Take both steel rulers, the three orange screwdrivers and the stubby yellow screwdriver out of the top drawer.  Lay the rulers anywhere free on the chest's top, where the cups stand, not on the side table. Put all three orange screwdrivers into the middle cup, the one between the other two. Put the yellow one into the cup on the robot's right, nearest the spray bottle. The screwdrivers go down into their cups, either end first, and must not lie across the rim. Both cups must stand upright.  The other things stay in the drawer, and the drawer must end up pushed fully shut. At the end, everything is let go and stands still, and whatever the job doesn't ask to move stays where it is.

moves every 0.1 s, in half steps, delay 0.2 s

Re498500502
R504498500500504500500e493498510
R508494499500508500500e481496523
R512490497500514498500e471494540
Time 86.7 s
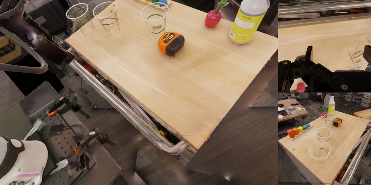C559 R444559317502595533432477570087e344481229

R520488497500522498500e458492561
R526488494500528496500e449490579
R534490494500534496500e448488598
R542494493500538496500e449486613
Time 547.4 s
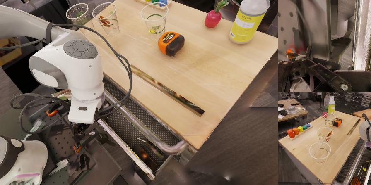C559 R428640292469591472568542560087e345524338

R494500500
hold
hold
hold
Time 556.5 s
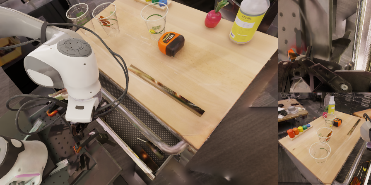C559 R427640292471592472567540563087e342523336

hold
R500504500
R500506500
R500506500
R500508500
R500510500
R500512500
R500514500
R500514500
R500514500
R502512502
R502512502
R504510502
R506510504
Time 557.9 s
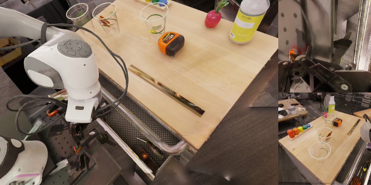C559 R426640292471591472566541563087e342523336

R508506503
R508504503
R506502502
R504502500
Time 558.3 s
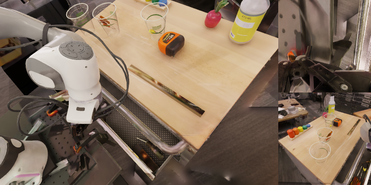C559 R426641292470591473566540563087e343523337

hold
R502500498
R502498496
hold
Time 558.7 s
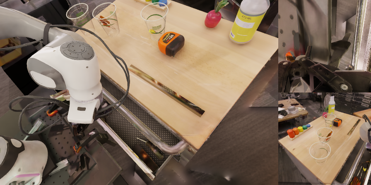C559 R427642293470592473566540563087e343524337

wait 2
R498494502500498498500
R497488508500494498500
R497482516505494492500
R498478524511494487500
R500470530523496477500
R500466534532498468500
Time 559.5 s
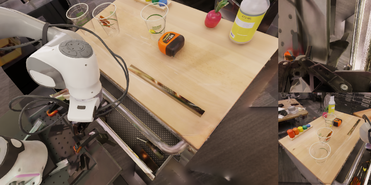C559 R427641294473592473566539564087e341523336

R496444536530498472500
R490422535527498478500
R486396535518496493500
R486382537512496501500
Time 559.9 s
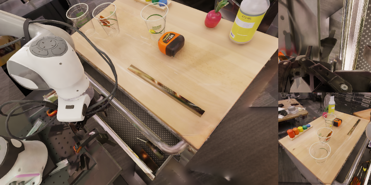C559 R430637298487598483569521569087e331521329

R489372545515482513488
R491370555521466519488
R498370562527452522480e521436477
R504368568532444524489e537430488
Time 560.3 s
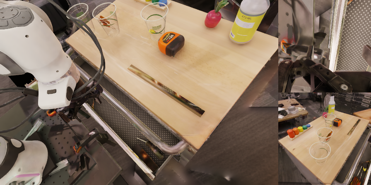C559 R432619304493599489563513576079e323515319

R509376576530438524480
R513382581528436524490
R511402583520432523485
R511416583509430519495
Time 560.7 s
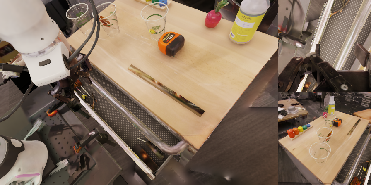C559 R435600314489599499538505593058e325508316

R508430588503428518490
R506438590501426514495
R506444592499426514489
R506448592497426512494
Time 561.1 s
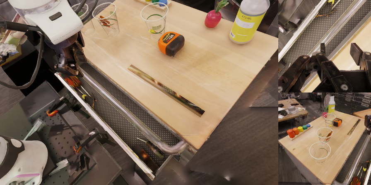C559 R438589328485599500502501600046e330501316

R508450592495426512489
R510450590495426512494
R512448589495426512490
R514448589497426512495
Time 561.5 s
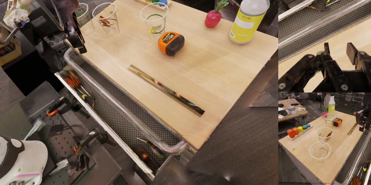C559 R439582343486599492464502593033e335496315

R516454593497426512491
R518460595497426512495
R523478607497426510493
R530490618497426508500
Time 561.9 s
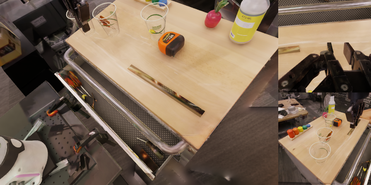C559 R441577357490598486432503573023e341492316

R536502626496426506500
R543508632498426504500
R536500592498448504500
R529490550498470502500
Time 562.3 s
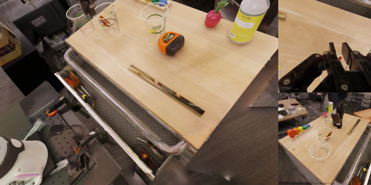C559 R443578375493598481409502542019e350492321

R521480517498486502500
R516476501
R510478495
R508480493
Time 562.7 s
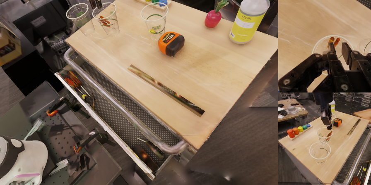C559 R446580385496598480403501525019e356493325

R504484496
R500488496
R496492496
R494496498
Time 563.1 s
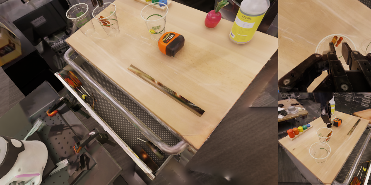C559 R448579385497598479403502524019e357493325

R494500498
R496502500
R498504500
hold
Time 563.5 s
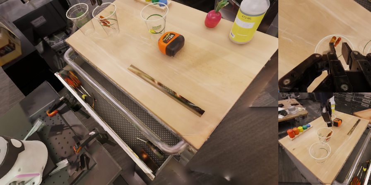C559 R447577384495598480403500524019e359491324

hold
hold
hold
hold
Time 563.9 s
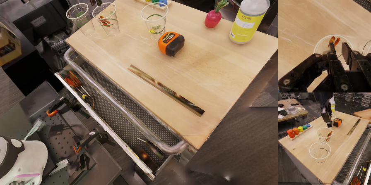C559 R447578384495598480403500524019e359491324

hold
hold
hold
hold
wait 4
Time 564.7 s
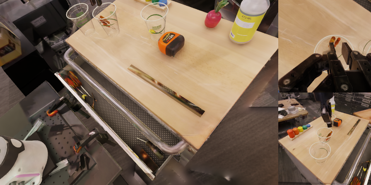C559 R447578384495598479403500525019e359491324

hold
hold
hold
hold
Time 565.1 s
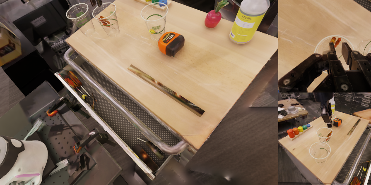C559 R447578384495598479403501525019e358492325

R502508500
R500520500498500500500
R500528500496498500500
R500534500
R500536502496498502500
R502534502496498502500
R504532504
R506530506498498504500
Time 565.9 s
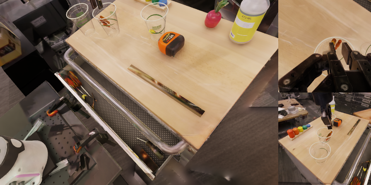C559 R447581384496597476403502524019e358494326

R507526508
R505520510
R505514510
R503510512
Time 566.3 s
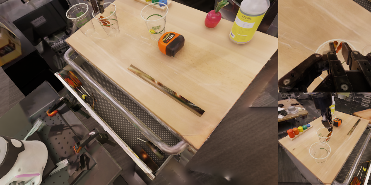C559 R447584383496596474403503524019e358495327

R503508512
R503508512
R503508510
R501506508
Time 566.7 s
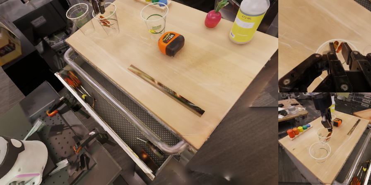C559 R447585383496596473403503524019e358496328

R500502504
hold
hold
hold
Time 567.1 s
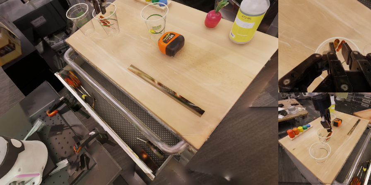C559 R447586384495596474403501524019e360496328

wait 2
R500506498
R500510496
R500510494
R500514494
R501518492
R501522492
R501522492
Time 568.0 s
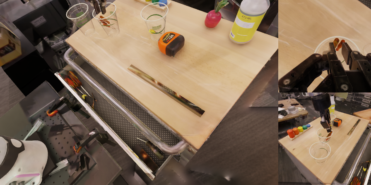C559 R447586385495597475403501523019e360496328

R501522492
R503522492
R503518492
R503514492
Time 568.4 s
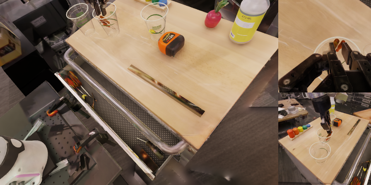C559 R447588385494597475403500523019e360496328

R503512492
R504510494
R504510494
R504510494
R502508496
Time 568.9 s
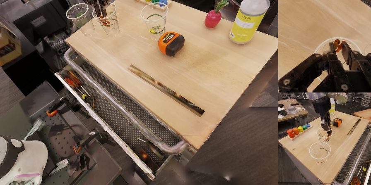C559 R447589384494597475403500523019e359496329

R502504498
hold
hold
hold
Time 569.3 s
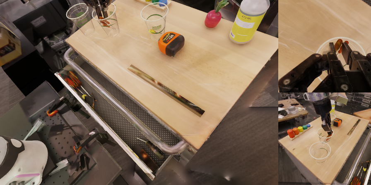C559 R448590384495597475403501523019e359497329

hold
R498498500
R496496500
R496496502
R494496502
R494496502
R494494502
R494494502
R494494502
R494494502
R496496500
R498496500
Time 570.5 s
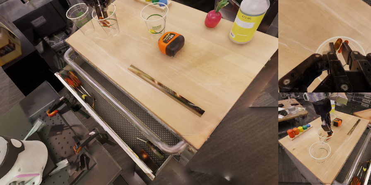C559 R447590384495597475403501523019e359497329

R500496498
R500496498
R500496498
hold
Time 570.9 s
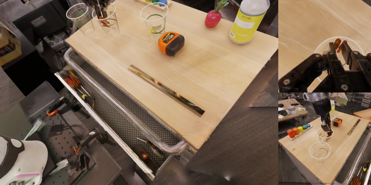C559 R447590384495597475403501523019e359497329

hold
hold
hold
hold
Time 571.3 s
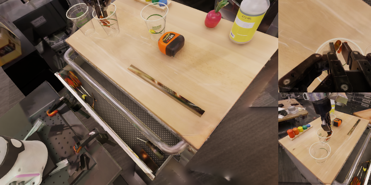C559 R447590384495597475403501523019e359497329

hold
hold
hold
R498500498498502500495
R498500498498502500495
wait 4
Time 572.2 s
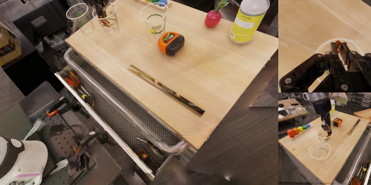C559 R447590384495597475403501524014e359497329

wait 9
R500502498
R500504498
R500506496
R500506496
R500506496
R500506496
R500506496
R500504496
R502504496
R502504498
R502504498
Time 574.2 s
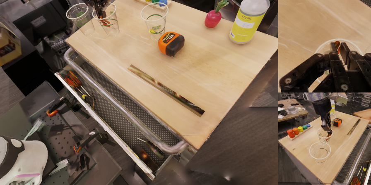C559 R447590384495596474403501524014e359497329

hold
hold
hold
hold
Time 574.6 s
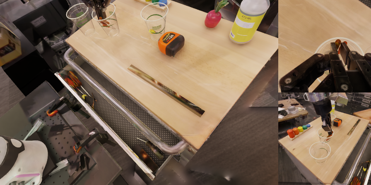C559 R447590383494596474403501524014e359497329

hold
R502500504
R502498504
R502498506
R502498506
R503496508502498500506
R503496508502498500506
R503496508502498500505
R503496508
R503496508
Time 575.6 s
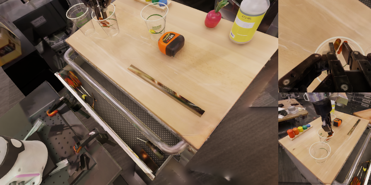C559 R447590383494596474403501524020e359497329

R503496508
R500496506
R500498504
hold
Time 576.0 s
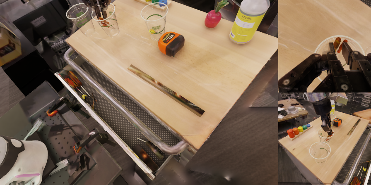C559 R447590384495596474403501524020e359497329

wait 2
R504502500500488502500
R508502499500476502500
R512504499500468500500
R514504497500462500500
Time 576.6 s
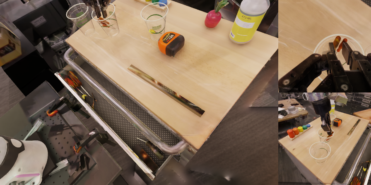C559 R447590384495597474402501521020e359497329

R514502495498460500500
R512502495498458500500
R512502495498458500500
R508502495500458500500
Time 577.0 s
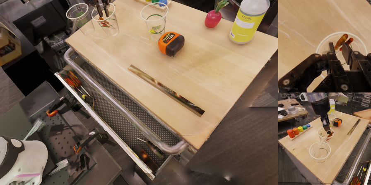C559 R450590385501597474400501500020e359497329

R502500494500470500500
R495500490500482502500
R491500489500492502500
R491500489
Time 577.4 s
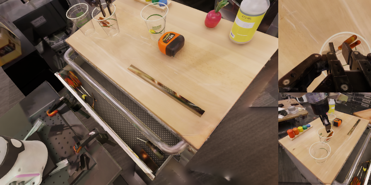C559 R452590386506596474401502485020e358497329

R491502489
R491502489
R491502491
R493500492
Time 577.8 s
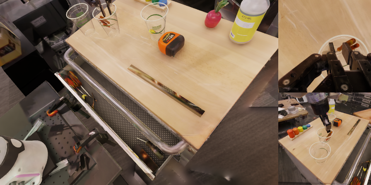C559 R452590386506596474402502482020e358497328

R496500496
hold
hold
hold
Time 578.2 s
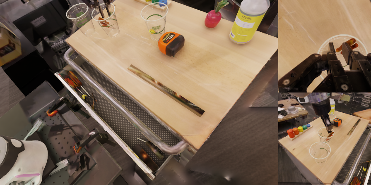C559 R451590384505597475402501482020e358495327

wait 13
R502498502
R502496502
R502494502
R502492504
R502492504
R502490502
R502486502
R502482502
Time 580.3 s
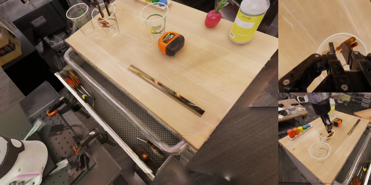C559 R450590385506597475402501481020e358495327

R502478502
R500474502
R498478500
R496484496
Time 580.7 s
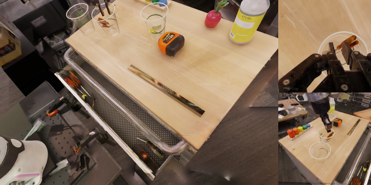C559 R451588386507597475402502481020e358495327

R494488494
R492490493496504504500
R492490493496504504500
R492490493496504504500
R496490496
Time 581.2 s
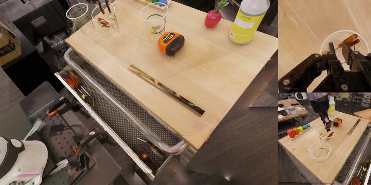C559 R451587386507597475402502481020e358495327

R498492498
R500496500
hold
hold
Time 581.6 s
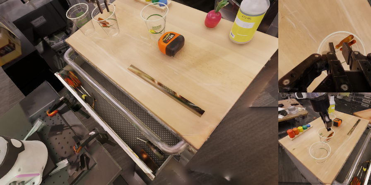C559 R451586386506596474402501482020e358495327

hold
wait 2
R494502498508512503500
R490504497516524507500
R484504493525536510500
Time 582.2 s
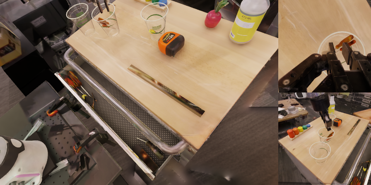C559 R451586385505596474401501483020e359494327

R477506491529542514500
R473504490533544514500
R467504492535544514500
R464506494537544514500
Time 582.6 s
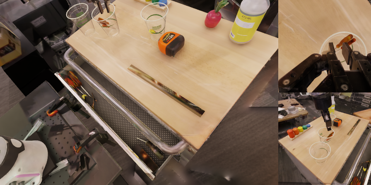C559 R451586385499598480400499499020e359493326

R462508494537546514500
R468508496529534510500
R476508496520520507500
R482508499514510503500
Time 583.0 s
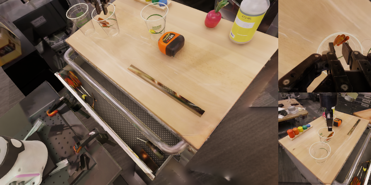C559 R448586384491599494402492519020e359490322

R486508503512506501500
R488506505512504501500
R490506505510504499500
R490504501508502499500
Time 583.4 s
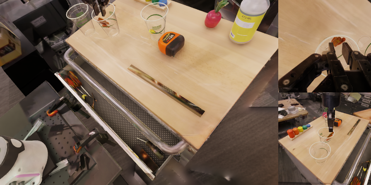C559 R447586383489599498403490524020e358487320

R494502500506502500500
hold
hold
hold
